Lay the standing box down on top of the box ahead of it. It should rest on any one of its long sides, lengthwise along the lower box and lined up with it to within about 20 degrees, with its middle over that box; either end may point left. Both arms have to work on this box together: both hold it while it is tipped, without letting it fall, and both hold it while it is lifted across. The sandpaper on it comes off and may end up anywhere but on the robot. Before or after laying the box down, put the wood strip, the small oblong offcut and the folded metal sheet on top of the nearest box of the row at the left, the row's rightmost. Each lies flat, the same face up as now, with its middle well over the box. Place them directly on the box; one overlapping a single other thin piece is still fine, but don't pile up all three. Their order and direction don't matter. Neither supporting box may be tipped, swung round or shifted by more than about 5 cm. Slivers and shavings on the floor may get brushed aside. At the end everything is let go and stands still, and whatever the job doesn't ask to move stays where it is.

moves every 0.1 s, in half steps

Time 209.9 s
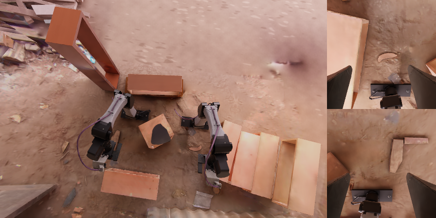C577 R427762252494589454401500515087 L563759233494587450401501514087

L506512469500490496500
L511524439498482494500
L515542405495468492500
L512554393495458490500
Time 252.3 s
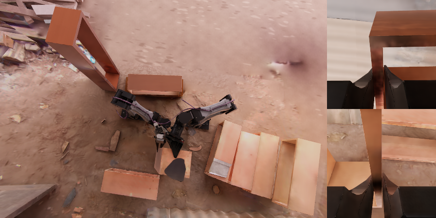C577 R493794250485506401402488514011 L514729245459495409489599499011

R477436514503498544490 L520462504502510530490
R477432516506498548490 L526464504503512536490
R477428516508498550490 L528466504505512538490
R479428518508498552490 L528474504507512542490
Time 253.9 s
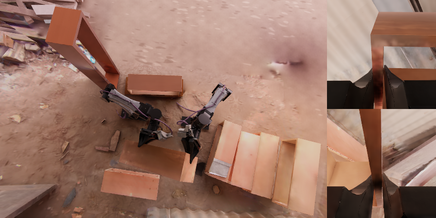C577 R469747256468500405449416517011 L530723238464468412416552516011

R476442452516492555490 L452522445511520543490
R471444438518492555490 L441524432513520541490
R471448428518492553490 L434526425513518539490
R472458416518490549490 L432528419513514535490
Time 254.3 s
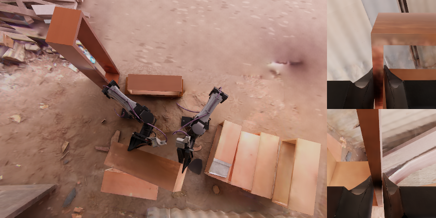C577 R457735250460498408468407516012 L520727226462465414409532527011

R479468407517486545490 L436530417512510531490
R484480395517480541490 L444534416512502527490
R487488387517476539490 L448532416510496525490
R495498382515472535490 L460536421508488521490
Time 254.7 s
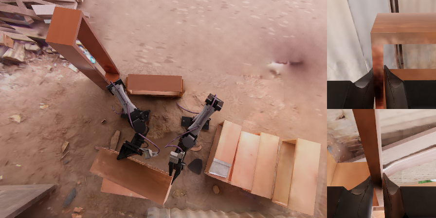C577 R445731239456497410483402511012 L508735211463465414407516534011

R497508380515468533490 L468540426506484522490
R499524382514468531490 L475552436505480520490
R497536384514468529490 L478562442505478518490
R500556396512470523490 L482570453505478512490
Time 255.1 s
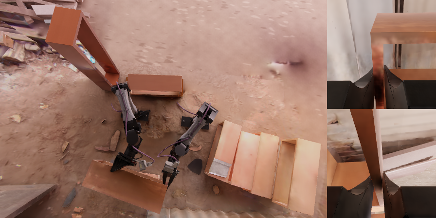C577 R439732225461494408494401509012 L502745201472463411404503529011

R501578408513474519490 L485582461505482508490
R507602427515478517490 L490592471506484502490
R510618441519482513490 L492604479508488499490
R513622455521484510490 L495604488510490495490
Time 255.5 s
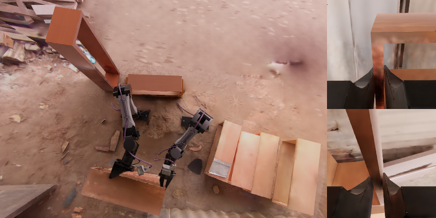C577 R436741217465492407497400510013 L500757197478462410403499524011

R515616463519486511490 L497596492508492495490
R516604469517486509490 L500578496506492494490
R516596473519488509490 L502570496505492492490
R516590477519488509490 L500560498505494492490
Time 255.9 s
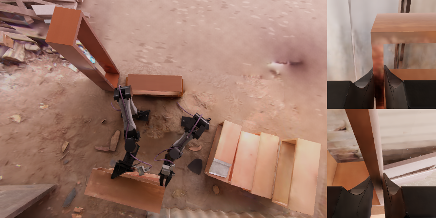C577 R436750216465493407498400509013 L499767196479463410403497523011

R516586477519488509490 L502556498505494492490
R516574479519488509490 L502544498505494492490
R516564479519488509490 L502532498505494492490
R517554481517488509490 L502522500503494492490
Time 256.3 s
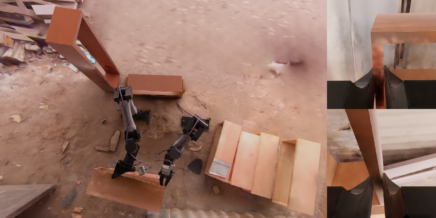C577 R436754216465494406498400507013 L499770196479464409403497523011

R517552481515488509490 L502520500503494492490
R517552481515488509490 L502520500503494492490
R517548481517488509490 L502518500501494492490
R517538483515488507490 L500512500502494494490
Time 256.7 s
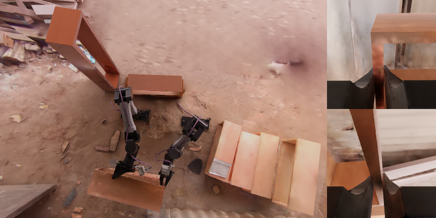C577 R435757215466496406499400505012 L499773196480466408402499522011

R513524489511490507490 L502502500500496494490
R516514493506492506490 L502494500
R516510495504492506490 L502492500
R516506495504492504490 L500492500
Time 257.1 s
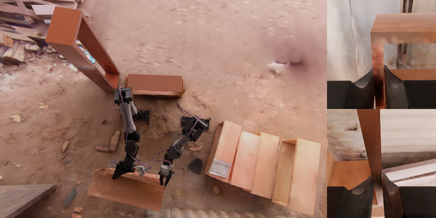C577 R435759214467498406499400503011 L500774196480467408402501521011

R514504495504494504490 L500492500
R514502495502494504490 L498492500
R512500497 L496492500
R512500497 L496492500
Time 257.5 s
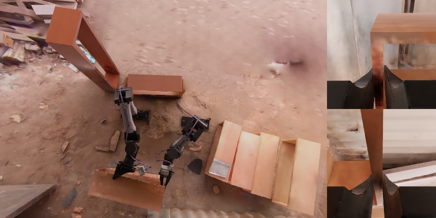C577 R435760214468499405500400502011 L500774196481467408402501520011

R512500497500496502528 L496492500498502502528
R510500497500496502528 L496492500498502500528
R506504498502498502521 L494492500498504504521
R488516501508506501500 L496492500499504508500
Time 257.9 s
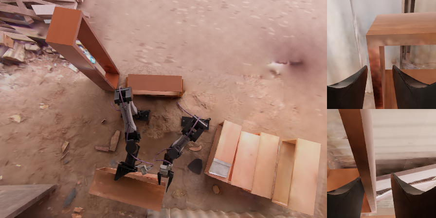C577 R439758213474495404501400505038 L500774196481467408402505519038

R484516503508508499500 L496492500499506510500
R484514503506510500500 L496492500499504510500
R484508503502510498500 L498492500499504508500
R489508515506508498500 L503492518504502506500
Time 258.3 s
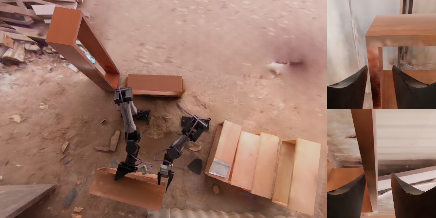C577 R439759213473498404502400501038 L499774197480467408402503520038

R494510527512506497500 L507490536508500501500
R502508548508506495500 L515484569506500502500
R511504563498504494500 L527476592
R487522573495516482500 L554464582500490502500
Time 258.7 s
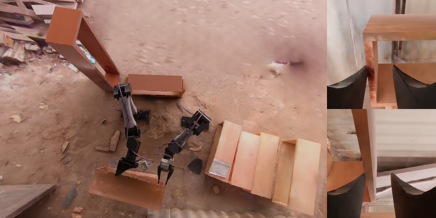C577 R440758221472500404500400500038 L500772207477469408403501524038

R460542579494528472500 L575454567500486498500
R431548571491540461500 L597442541500482498500
R418556562486544453500 L608440524498478498500
R412560555482548447500 L613446514500478496500
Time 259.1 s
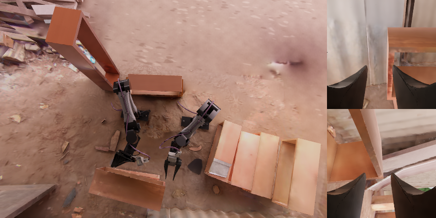C577 R432759231457498410483402510038 L512761214482469407402501518038

R406564557480550445500 L613452510500478494500
R410566559476552446505 L609452514500480496500
R414568563472552446505 L606452516500482496500
R419578566468552448506 L604448518500484496500
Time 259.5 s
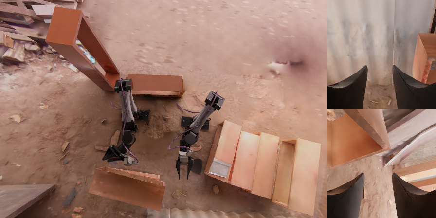C577 R418765239436501423464411529043 L530755215493473404400505506038

R423584572466552450500 L604436520498484500500
R430598577464554451505 L604418526494484504500
R436604583462554453500 L605404532492484507500
R443622591461556455506 L609398538495482508500
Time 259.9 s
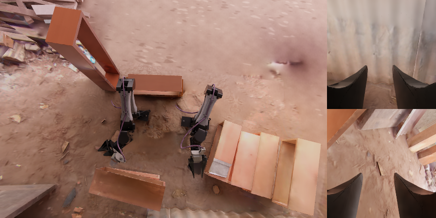C577 R407777249419507442456428554049 L549746219504477403400505495038

R449632594461556455500 L611396542499480508500
R459634591461554457500 L608394544499478510500
R466630585459554461500 L604394546501478510500
R473612568457552465500 L596404545503478508500
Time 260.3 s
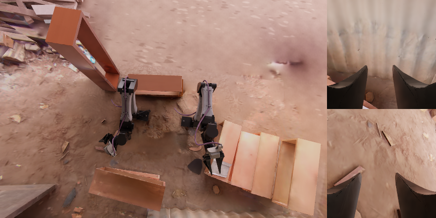C577 R400795262409517463459448575052 L569732225521483404402502479038

R476604554459552467500 L590412545503478508500
R474586534460550469500 L581422542504478506500
R473568518458550473500 L577436536508480505500
R469542492452552478500 L573448533510480505500
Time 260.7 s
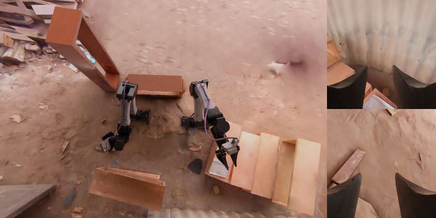C577 R397809267406530482471463588052 L585721233536490407407500464038

R466526476448552482500 L571452537510480503500
R461528467449552486500 L566454545510480503500
R459532465451552488500 L562454554510480503500
R459544467457550491500 L549458567510480505500
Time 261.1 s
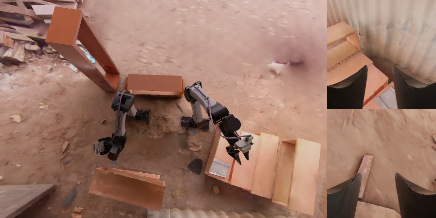C577 R391813261408538499492482598052 L597716241550501413413501450038

R459552467459546493500 L538462577508480505500
R470556480468534498500 L514466581504484504500
R479556492478526500500 L496470579500486502500
R490540501488516501500 L488478549498494500500
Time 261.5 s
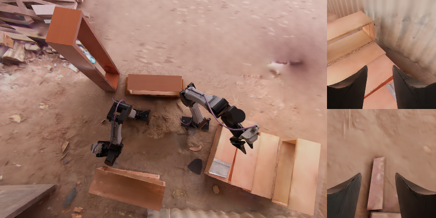C577 R387821257409541508507496600052 L601713253559508419419500441038

R492524505494510500500 L490482527
R492510507496508502500 L493488513
R493510509498506502500 L495496508
R493510509 L497494508
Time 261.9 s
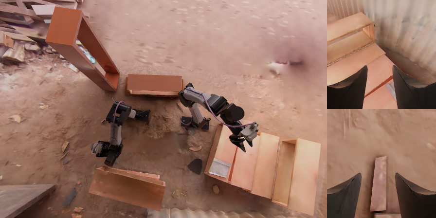C577 R387822256409541508509500600052 L600712254558507419419499442038

R495510510 L499494510
R497512512 L499494510
R499508510 L499494508
R499506508 L496496504
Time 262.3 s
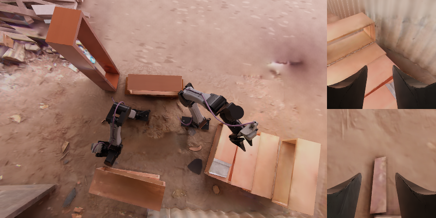C577 R386823257409541509510500599052 L600711255559506419419499441038

R499502508
R500502506
R500502506
R500502506
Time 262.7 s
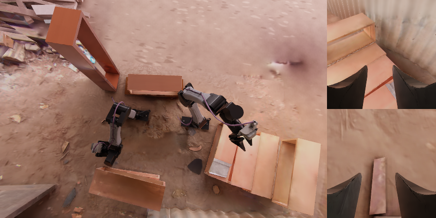C577 R386823257409541510511500599052 L600711255559506419419499441038

R500502504
R502504504
hold
hold
